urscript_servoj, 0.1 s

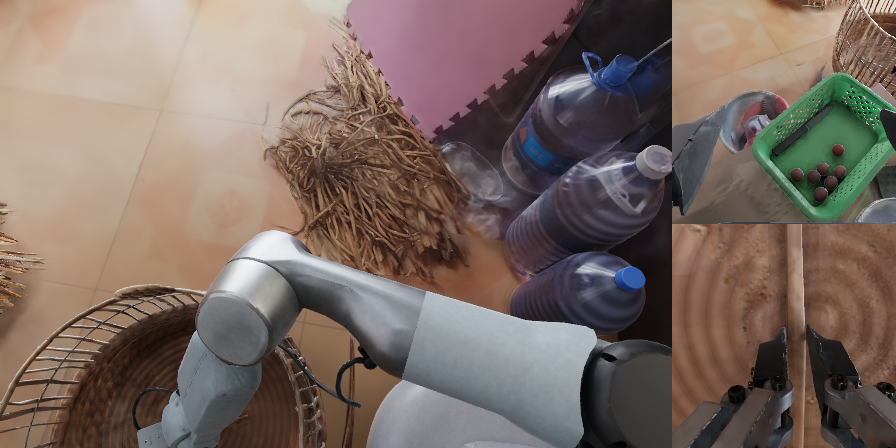R joints -155 -77 66 70 131 -18 10, 529 -69 164, 20 18 -96, 47 -88 -7, 13. L joints 143 -32 -138 -90 -50 34 79, 305 574 723, 71 -39 -59, -48 -88 -1, 92. Camera 252 -195 1189, 4 -35 -93, -99 -12 0
servoj([-2.7002, -1.3476, 1.1498, 1.2173, 2.2939, -0.3117, 0.1763]) # right
rq_move(219) # right
servoj([2.4999, -0.5581, -2.4009, -1.5769, -0.8679, 0.5914, 1.3855]) # left
rq_move(0) # left

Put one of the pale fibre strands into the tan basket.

servoj([-2.7012, -1.3452, 1.1520, 1.2163, 2.2903, -0.3132, 0.1761]) # right
rq_move(163) # right
